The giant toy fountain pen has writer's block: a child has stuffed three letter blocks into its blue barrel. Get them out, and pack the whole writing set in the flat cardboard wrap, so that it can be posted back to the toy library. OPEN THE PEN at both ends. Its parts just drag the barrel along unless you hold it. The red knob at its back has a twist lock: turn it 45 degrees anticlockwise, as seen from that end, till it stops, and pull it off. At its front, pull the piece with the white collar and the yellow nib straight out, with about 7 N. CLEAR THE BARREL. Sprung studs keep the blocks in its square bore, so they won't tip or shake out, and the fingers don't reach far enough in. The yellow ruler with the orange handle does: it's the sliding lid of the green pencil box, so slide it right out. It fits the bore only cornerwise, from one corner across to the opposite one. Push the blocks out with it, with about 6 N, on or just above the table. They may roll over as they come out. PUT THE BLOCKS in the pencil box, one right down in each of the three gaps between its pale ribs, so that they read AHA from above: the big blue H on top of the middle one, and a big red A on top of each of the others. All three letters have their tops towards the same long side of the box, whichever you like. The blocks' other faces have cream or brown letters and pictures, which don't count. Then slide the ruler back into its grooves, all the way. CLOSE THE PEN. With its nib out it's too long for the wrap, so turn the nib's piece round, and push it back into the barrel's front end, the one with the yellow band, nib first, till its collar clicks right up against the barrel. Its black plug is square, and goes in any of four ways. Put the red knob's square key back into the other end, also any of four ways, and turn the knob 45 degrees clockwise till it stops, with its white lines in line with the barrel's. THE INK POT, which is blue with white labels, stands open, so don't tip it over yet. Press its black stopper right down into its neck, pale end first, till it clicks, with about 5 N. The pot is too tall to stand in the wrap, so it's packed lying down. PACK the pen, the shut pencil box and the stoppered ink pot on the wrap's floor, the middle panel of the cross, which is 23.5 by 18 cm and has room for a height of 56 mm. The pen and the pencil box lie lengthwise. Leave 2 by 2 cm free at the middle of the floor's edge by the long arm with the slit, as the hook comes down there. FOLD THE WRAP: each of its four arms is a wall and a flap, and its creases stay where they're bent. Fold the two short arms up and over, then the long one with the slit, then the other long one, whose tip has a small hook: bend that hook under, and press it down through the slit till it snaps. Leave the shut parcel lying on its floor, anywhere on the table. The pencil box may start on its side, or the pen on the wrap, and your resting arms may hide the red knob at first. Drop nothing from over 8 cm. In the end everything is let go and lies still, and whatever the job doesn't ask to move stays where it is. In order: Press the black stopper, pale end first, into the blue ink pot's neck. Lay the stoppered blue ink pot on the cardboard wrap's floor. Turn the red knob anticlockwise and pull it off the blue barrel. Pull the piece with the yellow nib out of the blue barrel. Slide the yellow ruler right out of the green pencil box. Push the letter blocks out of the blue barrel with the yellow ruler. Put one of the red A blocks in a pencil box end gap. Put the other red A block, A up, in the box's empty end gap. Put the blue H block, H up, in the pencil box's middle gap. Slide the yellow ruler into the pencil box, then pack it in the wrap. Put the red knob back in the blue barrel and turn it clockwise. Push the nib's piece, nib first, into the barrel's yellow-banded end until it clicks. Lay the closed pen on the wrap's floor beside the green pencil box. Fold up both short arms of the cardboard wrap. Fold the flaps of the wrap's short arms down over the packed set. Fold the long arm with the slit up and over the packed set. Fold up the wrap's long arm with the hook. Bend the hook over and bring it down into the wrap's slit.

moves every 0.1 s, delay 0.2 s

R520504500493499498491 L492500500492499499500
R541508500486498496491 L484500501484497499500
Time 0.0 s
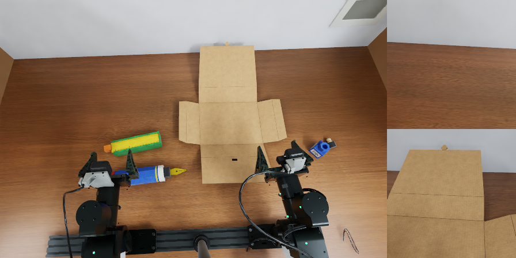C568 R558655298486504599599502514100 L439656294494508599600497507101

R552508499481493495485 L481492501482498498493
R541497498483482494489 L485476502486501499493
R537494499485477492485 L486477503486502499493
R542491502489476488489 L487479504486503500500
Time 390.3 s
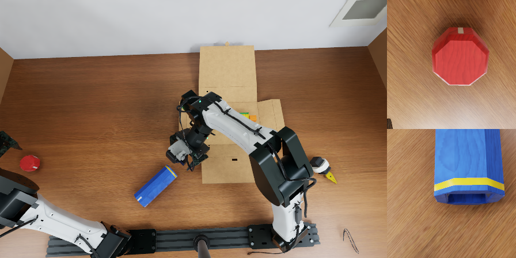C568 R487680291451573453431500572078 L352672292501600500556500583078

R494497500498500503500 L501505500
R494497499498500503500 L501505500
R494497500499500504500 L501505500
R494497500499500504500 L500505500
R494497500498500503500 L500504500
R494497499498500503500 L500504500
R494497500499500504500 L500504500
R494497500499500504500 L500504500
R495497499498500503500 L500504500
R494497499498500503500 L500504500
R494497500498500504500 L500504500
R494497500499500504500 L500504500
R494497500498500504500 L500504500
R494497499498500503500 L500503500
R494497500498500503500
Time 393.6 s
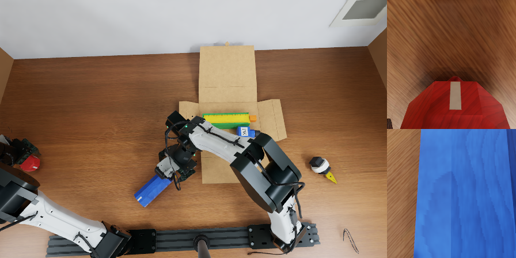C568 R476693282449572453431498572078 L351696294502600498557500582078

R493508492496500501500 L501504500500501500500
R493505495497500501500 L500498499
R494504498498500501500 L499494499501501501500
R494504498 L498494500
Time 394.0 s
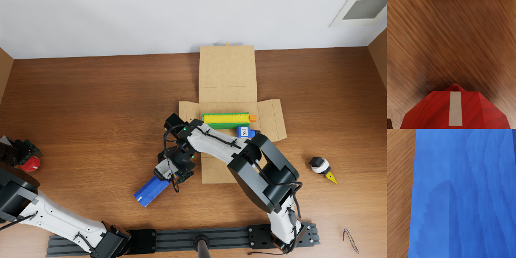C568 R475694281449572453431498572078 L351697294502600498557500582078

R494504498 L498494500
R494504498 L498494499
R494504498 L498494500
R494504498 L498494499
R494504498 L498494500
R494501498 L498494500
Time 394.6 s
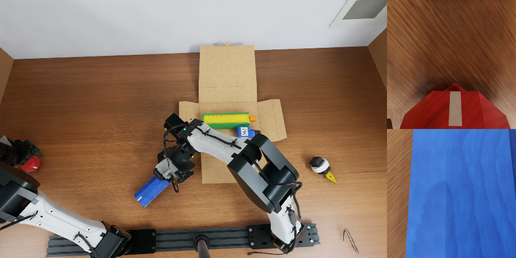C568 R475695281449572453431499573078 L351697294502600498557500582078

R495498500 L498494500
R495496501 L498494500
R495495501 L498494500
R495495501 L498494500
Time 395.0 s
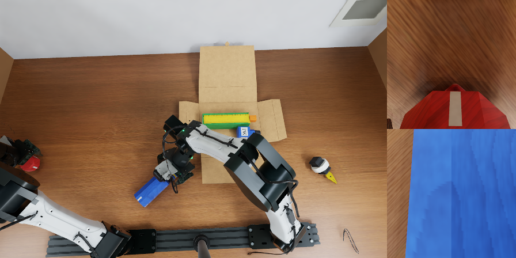C568 R475697280450572452431500572078 L351697294502600498557500582078

R495496501 L498494500
R495496501 L498494500
R495494501 L498493499
R494493501499499503500 L497492499502500502500
R494493501499499503500 L497492500
R494493501499499503500 L498492500
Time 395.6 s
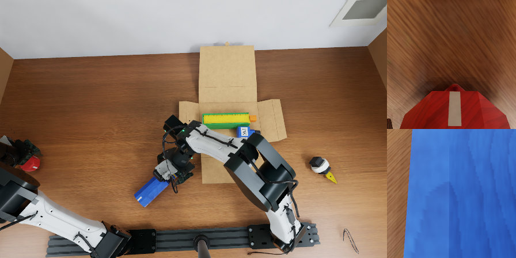C568 R474696280449572452431500572078 L351697294502600498558500582078

R496495501 L499492500
R496495501 L498492500
R497497501 L499494501
R498498500500500501500 L501495502501500501500
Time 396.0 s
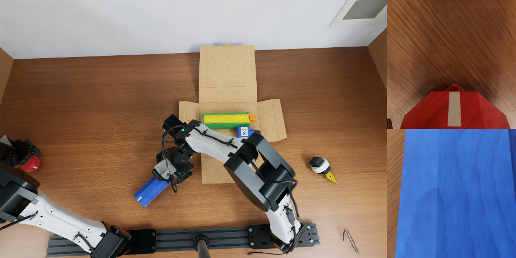C568 R474696281449571452431499572078 L351697294502600498558500581078

R498498500 L501495501
R499498499 L500495500
R499498500 L500495500
R499498499 L500495500
R499498500 L500495500
R499498500 L500495500
R499498500 L500495500
R499498500 L500495500
R499498500 L500495500
R499498500 L501496500
R499498500 L501497500
R498498500
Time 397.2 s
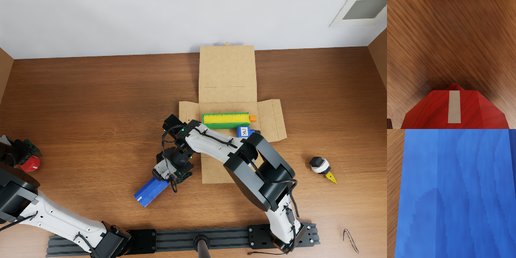C568 R474696281449571452431499572078 L351696294501600499558500581078

R499498500
R499498500
R499498500500499501460 L500501501500499500460
R499498500500499501460 L500500501500499500460
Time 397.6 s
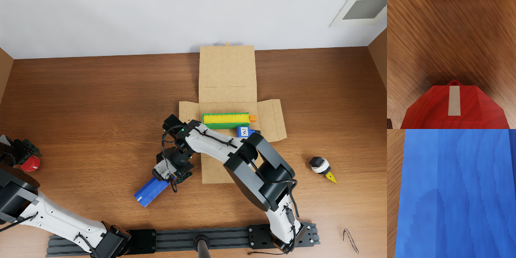C568 R474696281449571452431499572078 L351696294501600499558500581078

R498498501501499501460 L500500501500500500460
R498498501501500501460 L499500500500500500460
R498498501501500501460 L499500500500499500460
R499498500500500501460 L500500500500499500460
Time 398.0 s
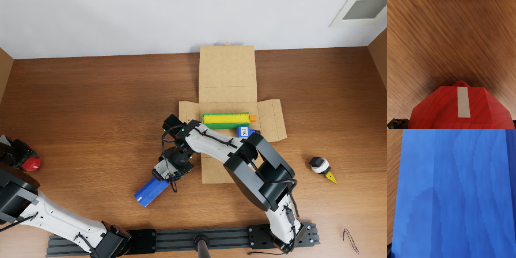C568 R474696281449571452431499572053 L351696294501600499558501581053

R498476500501499502490 L500479504501500501490
R497454501502499504490 L500457508503500502490
R501445509504500506490 L514454512508508504490
R504441519506501509490 L525459517513516507490
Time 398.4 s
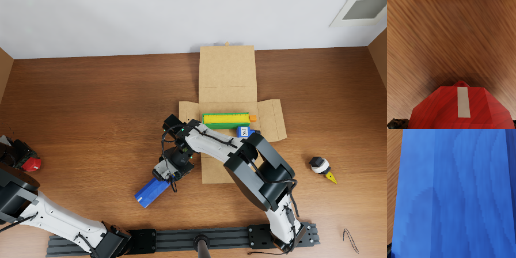C568 R475694279451571449431504572053 L353694293504600496558501581053

R514456523505509512490 L547471517515524504490
R524474526503516514490 L559485518515529500490
R535483524500520514490 L562492518516530497490
R540485522496521512490 L561491518517531496490
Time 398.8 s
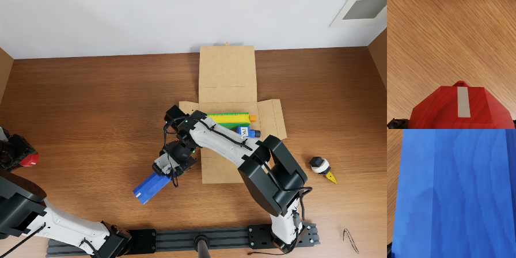C568 R478684285442569457436495577053 L364681296496599511572496570053

R540482524496521514490 L560488519518531495490
R539479526496521515490 L561486519519531495490
R539479525497521516490 L561486520519531494490
R539479525497521516490 L562486519518531492490
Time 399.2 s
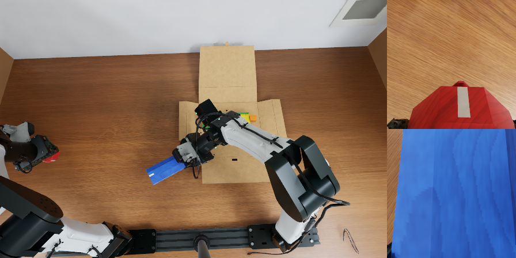C568 R491683295426561471457491590053 L382678299504596526588485544053

R539480524496520516490 L562486519517530490490
R539480524496520516490 L564487517517530489490
R538480522497519516490 L564486515516530488490
R537480520497519515490 L564485514516529487490
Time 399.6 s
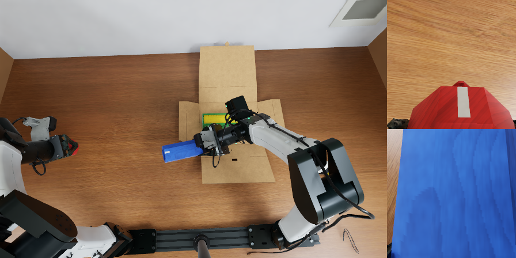C568 R504681306414550490482487597053 L401673303519591538596474514053

R531481516497516514490 L562485515515529486490
R526482511496513512490 L562484514515528485490
R514487505496507508490 L559484517514528484490
R505491502497503505490 L557483520514527483490
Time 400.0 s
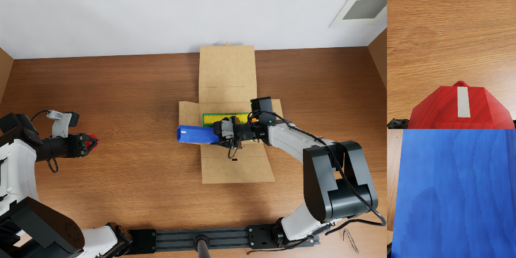C568 R514680315409540508503487599053 L419669307539582540592464483053

R500492500499500504490 L556482520513527483490
R501492500500500503490 L555482521512526482490
R501493500 L554481520512525482490
R501493500 L554481520511525481490
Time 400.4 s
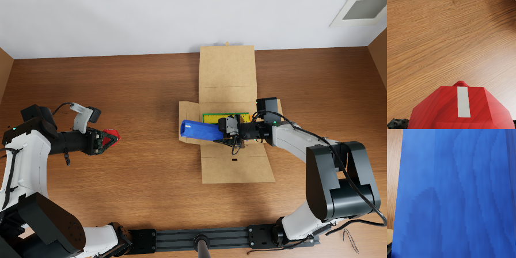C568 R515679315408538509505490599053 L437665309561572533578455456053

R501493500 L553481519509524480490
R501493500 L553481519509524480490
R501493500 L551483518508523480490
R501493500 L548484518508523480490
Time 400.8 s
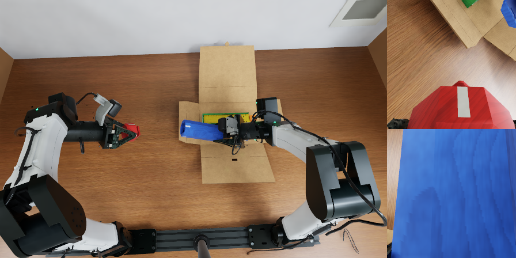C568 R515679315408538509505490599053 L454661311578560517555446436053

R501493500 L543488517507518482490
R501494501 L538491518508514484490
R501495501 L535494512506507488490
R502495501 L534498508504503491490
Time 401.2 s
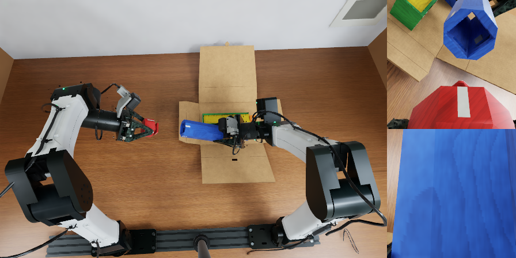C568 R515678315407537508505491599053 L468658313588548500531442425053

R502496501 L530502505500500492490
R502496502 L527501499495498493490
R502496502 L517498501494497494490
R502496502 L509496501493497494490
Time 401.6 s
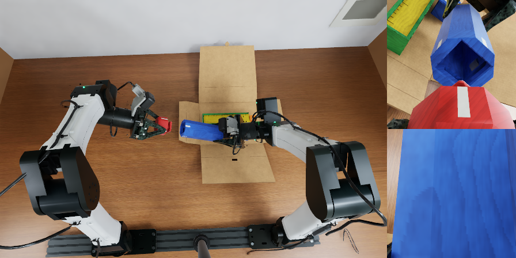C568 R515678315407537508505491599053 L477661315589545499526447419053

R502496502 L504496502495497494490
R502496502 L504496502497498494490
R502496501 L504496502497499494490
R501496501 L504495502498499495490
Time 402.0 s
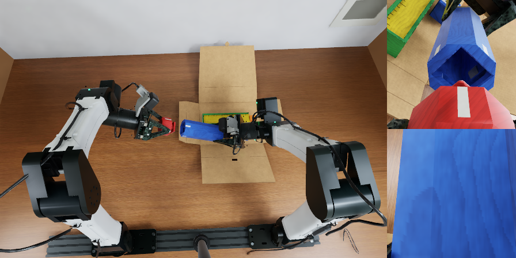C568 R515678315407536508505491599053 L478661315589545499527444422053

R500497501 L504495503499499495490
R500496500 L504495503499499495490
R500496500 L504495502498499495490
R500496500 L504495502498499495490
R500497500 L504495502498499495490
R500497500 L504495503499499495490
R500497500 L504495503499499495490
R500497500 L503496502499499495490
R500497500 L503496502499499496490
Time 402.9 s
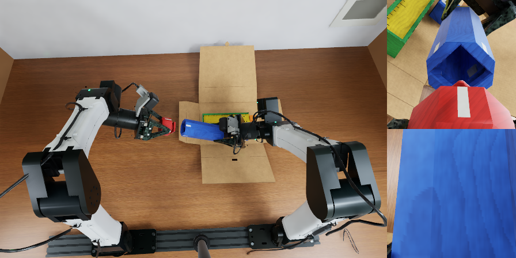C568 R516678315407536508506491599053 L478661315590544499527443422053

R500497500 L503497502499500496490
R500497500 L503497502499500496490
R500497500 L503497502499500496490
L502497503500499496490
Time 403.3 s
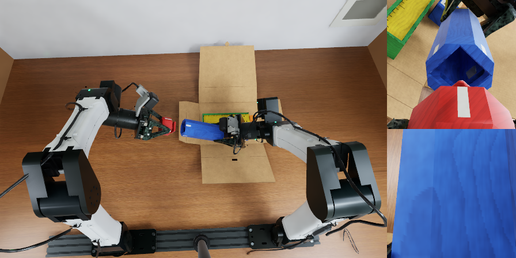C568 R516678315407536509506490599053 L478660315590544499527443422053

L502497503500500496490
L502497502499500496490
L502498503500500497490
L502498503500500497490
L502498503500500497490
L502498503500500497490
L502498503500500497490
L502498503500500497490
L502498503500500497490
L502498503500500497490
L502499503
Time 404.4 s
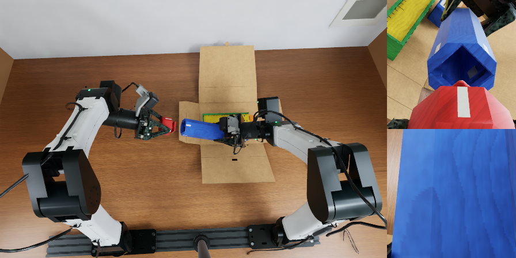C568 R516677315407536509506490599053 L478660315590543499526443422053

L501500503
L501501502
L501501502
L500501502
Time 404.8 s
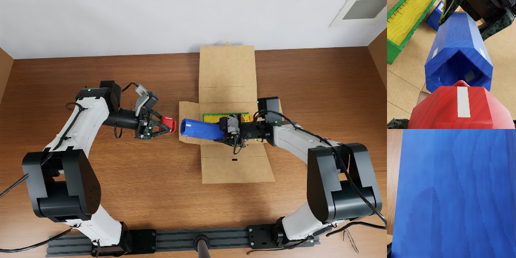C568 R516677315407536509506490599053 L479659315591541500526443422053

L502501502501499496490
L505500501503497493490
L508502499501498494490
L510500494497499496490
L511497495498500498490
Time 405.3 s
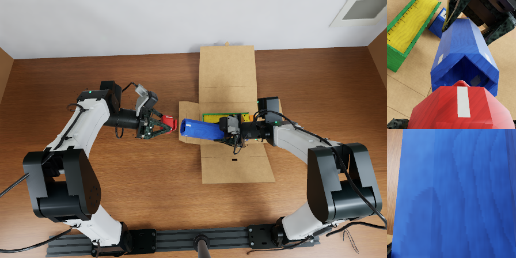C568 R516677315407536509506490599053 L479661316592538502525444421053

L511498496
L510499496
L510500496497499499490
L510500495497499499490
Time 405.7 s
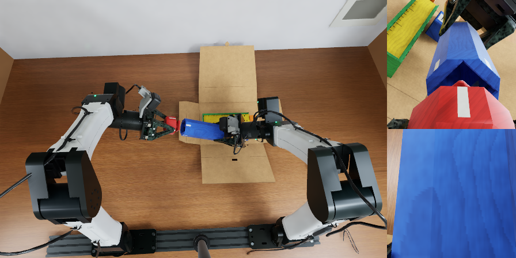C568 R516677315407536509506490599053 L482661316593537502524445420053

L510500495497499499490
L506501497497499499490
L503501499496499500490
L501500499497499500490
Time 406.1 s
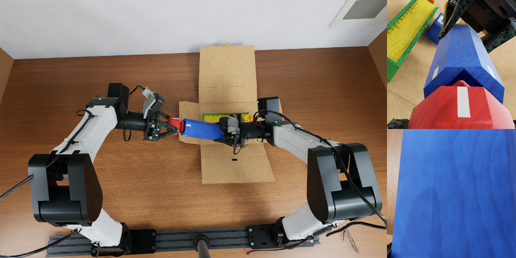C568 R516677315407536509506490599053 L485662316593537503524444420053

hold
hold
hold
L503500498
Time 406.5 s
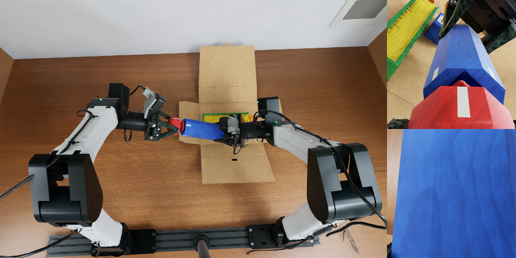C568 R516677315407536509506490599053 L485662316593537503525443421053

L506500497
L507501496
L507501496
L507502496499499500490
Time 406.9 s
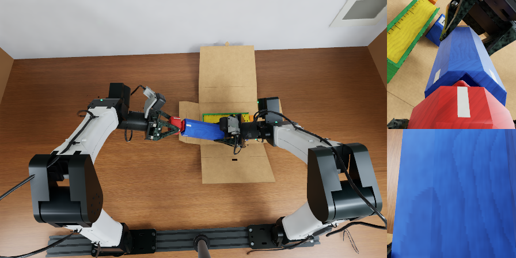C568 R516677315407536509506490599053 L486662316593536503525443421053

L507502496
R498499499 L509502495
R498499499 L509503496
L508503497
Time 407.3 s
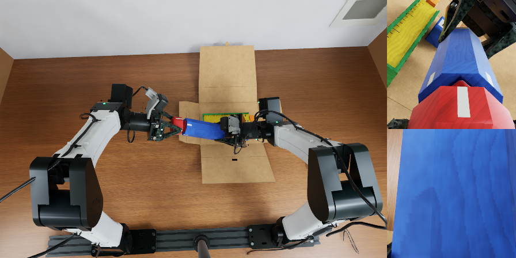C568 R516677316407536510507490599053 L488663316593536504525444421053

L508503497
L506503498
R498500499 L504503498
R497500499 L504503497
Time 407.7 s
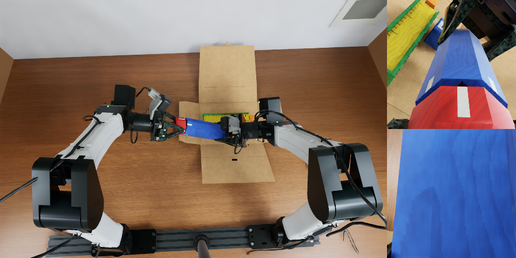C568 R517677316407536510507490599053 L489664317593535505526444422053

R498500499 L504503497
R498500499 L504503497
R497500499 L504503497
R497500499 L504503497
R498500499 L504503497
R497499499 L503503497
R497499499 L503502497
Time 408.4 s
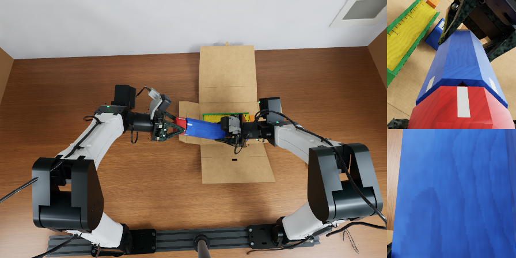C568 R517677316408537510507490599053 L489664317593536505526443422053

R497499499 L503502497
R497499499 L503502497
R497499499 L503502497
R497499499 L503502497
R498499499 L503502497
R498499499 L503502497
R498499499 L503502497
R498499499 L503502498
R497499499 L503502497
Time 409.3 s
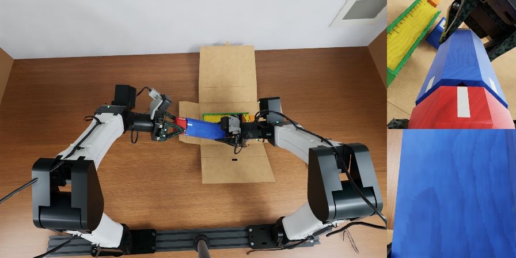C568 R517678316408537510507490599053 L489664317593537505527444422053

R498499499 L503501501499502501490
R498499499 L503500504498503503490
R498498499 L503499505505506504490
L504500507514508502490
L503501507523511500490
L503501506528513500490
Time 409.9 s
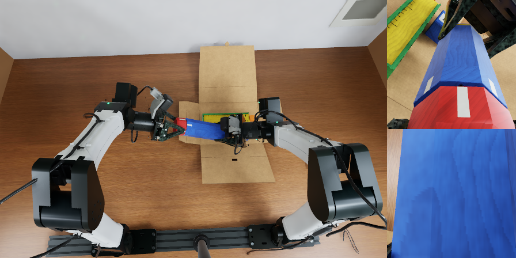C568 R516677316407536510506489599053 L489663316591541503527445421053

L503501506533515500490
L503500507536517499490
L503499507539517499490
L503498508540517498490
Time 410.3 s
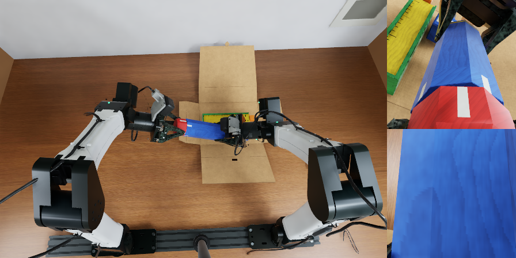C568 R516677316407537510506487599053 L489664315591541502518466408053

L503498507538517498490
L503498507538517498490
L503498507534515498490
L503497507529513497490
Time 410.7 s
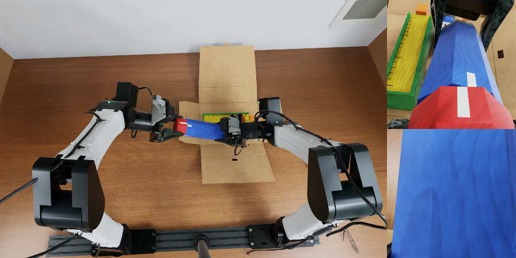C568 R516677316407537510506488599053 L490663315591541502503498400053

L503499504521510498490
L503501501514507498490
L504500501510505498490
L503500501510505498490
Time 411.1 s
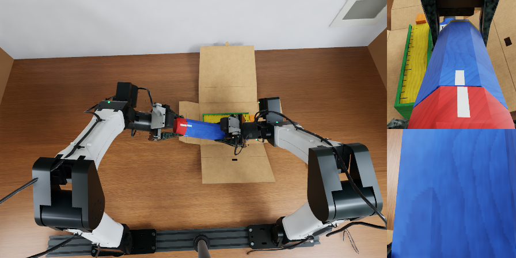C568 R516677315407536510506488599053 L489664315591541502496514401053

L503500501510505498490
L503500501510505498490
L503500501510505498490
L504500501510505498490
L503500501510505498490
L503500501509505498490
L503500501509505498490
L503500501509505498490
L503500501509505498490
L503500501509505498490
L503500501509505498490
L503500501509505498526
L503500501509505498526
